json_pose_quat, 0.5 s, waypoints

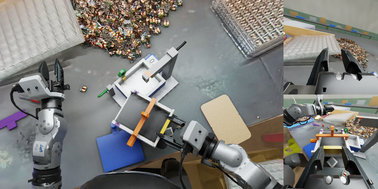R 196 -53 132, 45 84 -30, 88 -47 0, 40. L 354 247 159, 99 17 -5, 17 -96 20, 31. Camera 107 3 718, 28 0 -96, 2 -100 0
{"right": {"position": [0.196, -0.053, 0.132], "rotation": [0.305, -0.691, -0.417, -0.506], "gripper": 0.040}, "left": {"position": [0.354, 0.247, 0.159], "rotation": [0.012, 0.711, 0.132, 0.690], "gripper": 0.031}}

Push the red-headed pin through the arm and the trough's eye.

{"right": {"position": [0.221, -0.075, 0.132], "rotation": [0.262, -0.719, -0.342, -0.545], "gripper": 0.000}, "left": {"position": [0.325, 0.290, 0.115], "rotation": [-0.154, 0.727, 0.425, 0.517], "gripper": 0.032}}
